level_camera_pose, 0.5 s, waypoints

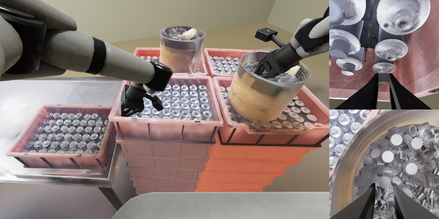R 314 308 463, -24 88 41, 86 0 50, 23. L -146 429 397, -50 86 -10, 17 -2 -98, 14. Base. Camera 1432, 0 71 70, 100 0 0
R579577366476588541586500550023 L464607349450586490517498402014 B500500500

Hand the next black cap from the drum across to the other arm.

R579577366476588541586500550024 L464609350450586490517499402008
